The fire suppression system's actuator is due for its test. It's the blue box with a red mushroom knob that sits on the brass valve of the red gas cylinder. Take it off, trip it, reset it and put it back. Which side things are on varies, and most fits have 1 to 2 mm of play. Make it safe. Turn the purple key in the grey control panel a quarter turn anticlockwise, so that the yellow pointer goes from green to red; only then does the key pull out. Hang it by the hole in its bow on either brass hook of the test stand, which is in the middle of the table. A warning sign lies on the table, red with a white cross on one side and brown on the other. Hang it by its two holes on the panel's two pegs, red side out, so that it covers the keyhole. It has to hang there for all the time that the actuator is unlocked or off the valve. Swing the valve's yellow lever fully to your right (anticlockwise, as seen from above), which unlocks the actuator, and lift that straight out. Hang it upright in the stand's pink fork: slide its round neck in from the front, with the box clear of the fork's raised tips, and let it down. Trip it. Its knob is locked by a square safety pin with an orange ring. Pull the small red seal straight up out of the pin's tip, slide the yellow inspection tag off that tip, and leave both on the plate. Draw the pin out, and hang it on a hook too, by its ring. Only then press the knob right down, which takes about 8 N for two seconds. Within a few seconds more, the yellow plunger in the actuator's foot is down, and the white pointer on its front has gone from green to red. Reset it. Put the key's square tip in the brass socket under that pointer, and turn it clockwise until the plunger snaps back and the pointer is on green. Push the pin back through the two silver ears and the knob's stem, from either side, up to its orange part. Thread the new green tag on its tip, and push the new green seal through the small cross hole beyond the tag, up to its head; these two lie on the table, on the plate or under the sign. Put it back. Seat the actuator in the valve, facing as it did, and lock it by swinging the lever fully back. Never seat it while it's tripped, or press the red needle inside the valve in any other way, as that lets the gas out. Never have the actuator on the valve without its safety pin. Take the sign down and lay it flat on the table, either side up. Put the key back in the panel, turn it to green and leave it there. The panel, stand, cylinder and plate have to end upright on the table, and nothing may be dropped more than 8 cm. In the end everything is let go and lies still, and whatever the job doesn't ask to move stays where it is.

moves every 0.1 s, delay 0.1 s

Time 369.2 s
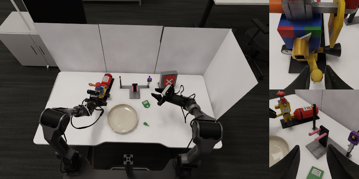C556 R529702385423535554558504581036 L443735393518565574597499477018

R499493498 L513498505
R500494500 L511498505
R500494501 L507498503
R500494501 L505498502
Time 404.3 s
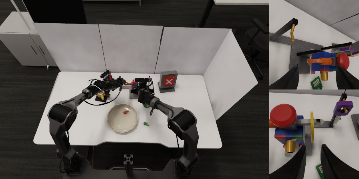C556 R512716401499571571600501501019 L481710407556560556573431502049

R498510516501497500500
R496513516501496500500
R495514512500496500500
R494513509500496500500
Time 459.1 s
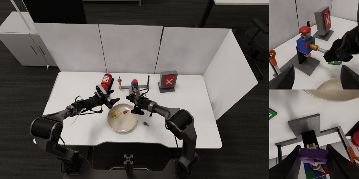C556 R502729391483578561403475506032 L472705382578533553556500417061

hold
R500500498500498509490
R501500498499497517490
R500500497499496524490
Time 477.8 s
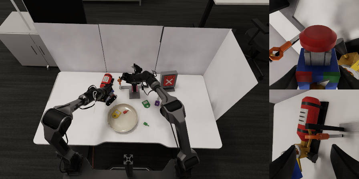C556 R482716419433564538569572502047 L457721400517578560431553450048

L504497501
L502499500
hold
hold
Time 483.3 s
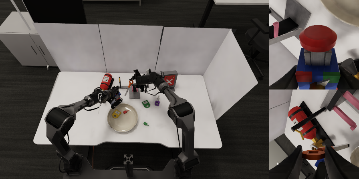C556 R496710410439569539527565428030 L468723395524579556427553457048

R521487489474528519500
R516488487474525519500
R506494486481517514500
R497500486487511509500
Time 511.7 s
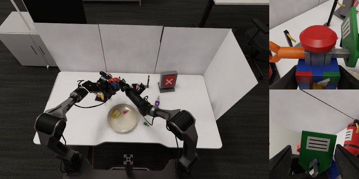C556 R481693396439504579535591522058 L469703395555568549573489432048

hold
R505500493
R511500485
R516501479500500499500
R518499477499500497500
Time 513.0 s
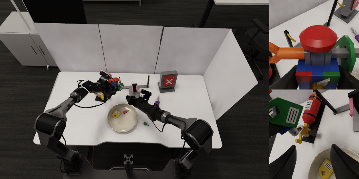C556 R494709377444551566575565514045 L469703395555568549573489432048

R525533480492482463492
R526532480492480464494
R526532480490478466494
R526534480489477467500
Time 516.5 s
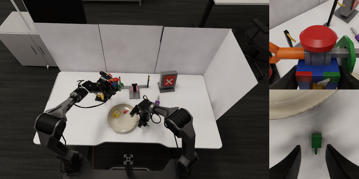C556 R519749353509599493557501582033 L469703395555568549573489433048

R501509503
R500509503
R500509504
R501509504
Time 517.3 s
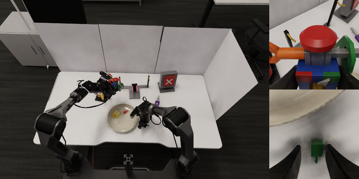C556 R519754353508599493557501582033 L469703395555568549573489433048

R500507503
R500504503
R500500500500500500500
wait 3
R500501502501501501477
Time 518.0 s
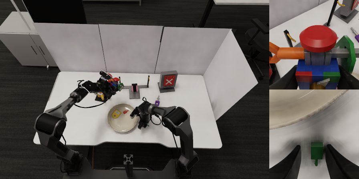C556 R519755353508599493557501582033 L469703395555568549573489433048

R500501502501500501477
R500501501500500500488
R500501500500500500495
R500500500500500500495
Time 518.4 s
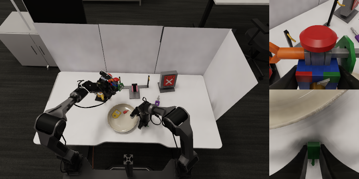C556 R520754353509599493557501582015 L469703395555568549573489433048

R500500500500500500495
R500500500500500500505
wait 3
R499490500 L500500500502503503490
R498479500501500501500 L499500500505505505490
R492466507508504506500 L499500500504505504490
R485454515515507511500 L499500500503503503490
R478446523522512517500
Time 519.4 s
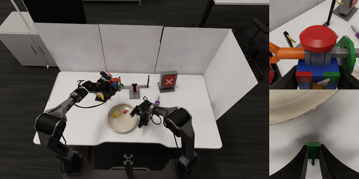C556 R519749354506600497559499581015 L469704395555568549570493429048

R473443527526514522500
R470440531527515526500
R468437532527515529500
R468435532526514531500
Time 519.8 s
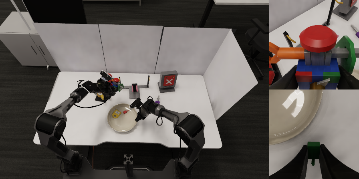C556 R512733363487596525572492569015 L469704395555568548570494429048

R468434531525513533500
R469433531523512535500
R469431531521510536500
R470429530520507537500
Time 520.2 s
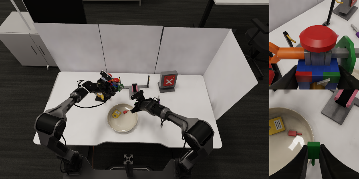C556 R502715373464577553583500556015 L469704395555568548570494429048

R472427529519504538500
R473427530518501539500
R472428531517498539500
R470438530515495535500
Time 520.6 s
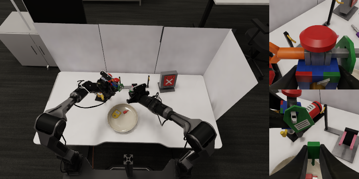C556 R494696383443547568582522553015 L469704395555568549570494429048

R469450530513493530500
R476472519509494519500
R483487509506496512500
R490495502504498506500
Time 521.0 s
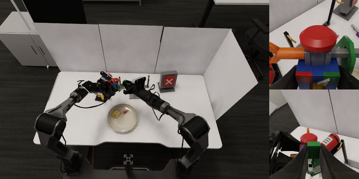C556 R485686392430521568570537561015 L469704395555568549570494429048

R494496500504499504500
R497494500503500503500
R498494500
R498493499
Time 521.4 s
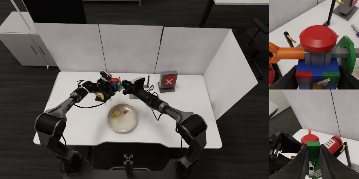C556 R484686393429517568569538562015 L469704395555568549570494429048

R498494499
R498494499
R498493499
R498494499
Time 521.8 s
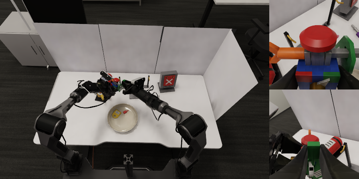C556 R484686393429516569569538562015 L469704395555568549570494429048

R499495499
R499496500
R500497500
R500497500
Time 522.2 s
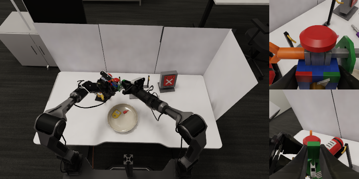C556 R483686392429516568568538562015 L469704395555568549570494429048

R500497500
R500498500
R500498500
R500498500
R500498500
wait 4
R500500500
R499502500
R499503499
R499505499
R499507499501500500500
R499509499
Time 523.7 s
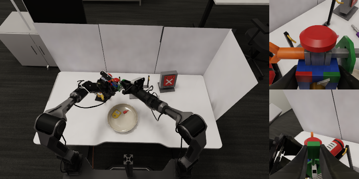C556 R483685392429514569568538563015 L469704395555568549570494429048

R499511499
R499513500
R499513500
R500513500
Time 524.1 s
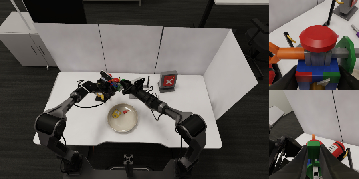C556 R483684392429511569568537564015 L469704395555568549570494429048

R500512500
R500512500
R500511500
R500507499
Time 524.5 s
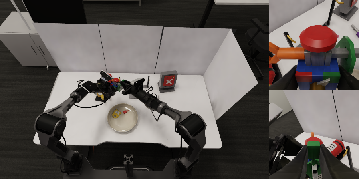C556 R483686392429513569568537563015 L469704395555568549570494429048

R500503500
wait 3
R500501500
R500502499
R500503499
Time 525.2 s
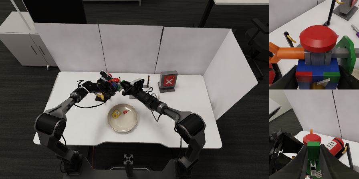C556 R483687392429514569568537563015 L469704395555568549570494429048

R499504498
R499505498
R499505498
R499504499
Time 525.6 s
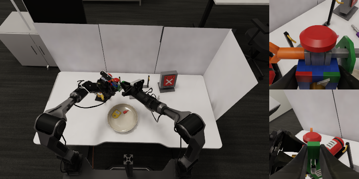C556 R482688392429514569568537563015 L469704395555568549570494429048

R499504499
R499504499
R499505498
R499504499
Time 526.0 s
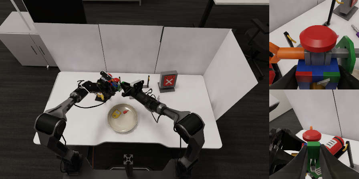C556 R482690392429514569568537563015 L469704395555568549570494429048

R500502499
hold
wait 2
R499503499499500501500
R499505498
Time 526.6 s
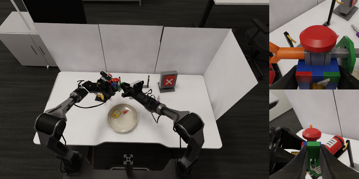C556 R482690391429514569568538563015 L469704395555568549570494429048

R499505498
R498506498
R498508497
R498508497
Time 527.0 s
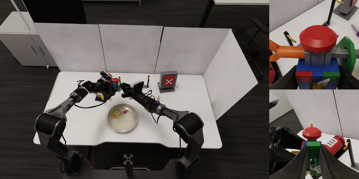C556 R482691391429513569568539563015 L469704395555568549570494429048

R498510497
R497512496
R497512496 L501498501
R498511497
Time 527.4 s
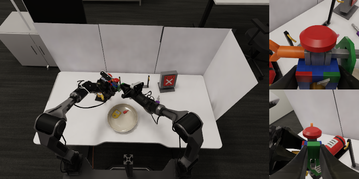C556 R482692391429512569567539563015 L469704395555568549570495429048

R499508498
R500507499
R500506499
R500506498
R500506499
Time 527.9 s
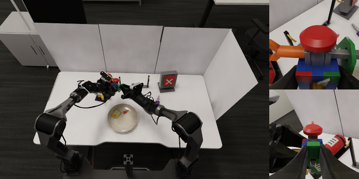C556 R481693390429512569567539563015 L469704395555568549570494429048

R500505499
R500504499
hold
hold
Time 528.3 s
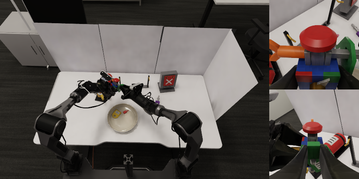C556 R481694390429513569567539563015 L469704395555568549570494429048

hold
R500501500499500500517 L490507506500491500490
R500501500499500500517 L480514511501482500490
R500500500500500501511 L465526518500473500490
R499496501 L456539519498470500490
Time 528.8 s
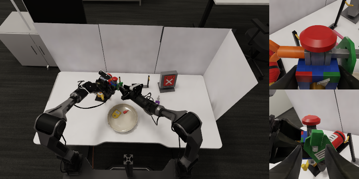C556 R481696390429515569568539562031 L466705398549567556578494438048

R507494496 L453541520499471500490
R514493490 L452541522501473501490
R521493487501501501500 L455527507498479501490
R524488487502501502500 L458514492495485501490
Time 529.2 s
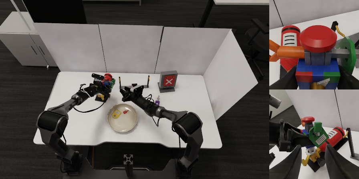C556 R483698387429517568568539562032 L452714405530566569594493466048

R532492498504504500511 L467512492503490501490
R539498507505507499511 L475515498514493502490
R548506519506510496519 L485516503523497502490
R554510526506512494514 L494513504528499501490
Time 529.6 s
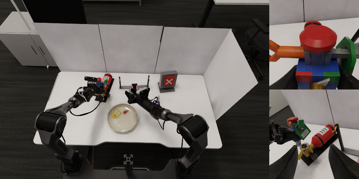C556 R493699386432518571572537559045 L441718406520561576598494479048

R558511529506513494520 L498508501525501501490
R559513530506514493514 L498504497522501501490
R558517529506513493520 L500502495514501501490
R558520529505513492514 L501503495507502502490
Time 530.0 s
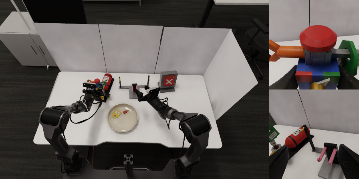C556 R512705394445520581583529548071 L439719407518539590598498481048

R558520529505514492520 L502505495502502502490
R559519529505514492514 L502507495500502503490
R559518528505514492507 L502508494499502503490
R561518528505514492500 L502508494499502503490
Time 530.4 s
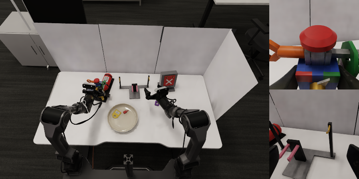C556 R531713402460523589591519537094 L439719408519535592598499481048

R562517528505514492500 L502507495
R562516529505514492500 L502504497
R557512528506513493500 L501502498
R553510526506512493500 L501500499
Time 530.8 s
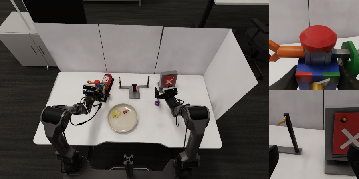C556 R550722409475525594597510523094 L439720406519536591598500479048

R543505521506509495500
R535502518505507496500
R522497512505504498500
R512494508504502499500
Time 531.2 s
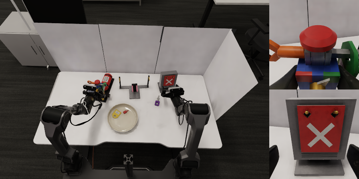C556 R563727414486525596599504514094 L439720406519536591598501479048

R505492505504501499500
R504491505504501500500
R504492504503501500500
R503492504503501500500
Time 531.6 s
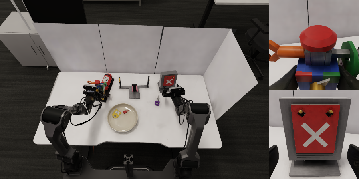C556 R564727415487524596599503513094 L439720406519536591598501479048

R503493503
R503495502
R502497502
R502498501
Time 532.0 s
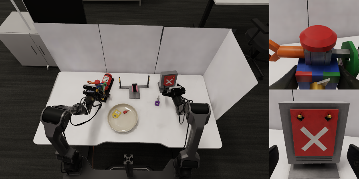C556 R565726416487522597599502513094 L439720406519536591598501479048

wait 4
L499503501
L498506501500500499490
L498508501
L497508500
